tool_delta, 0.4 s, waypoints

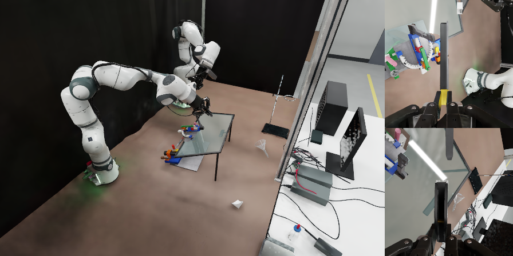R 94 705 1109, 61 74 29, 66 -68 32, 16. L 1 674 1317, -46 74 -50, -49 -68 -55, 11. Camera 1122, 0 60 80, 100 0 0

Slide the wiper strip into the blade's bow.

R496507506499501499484 L517511504495501500489
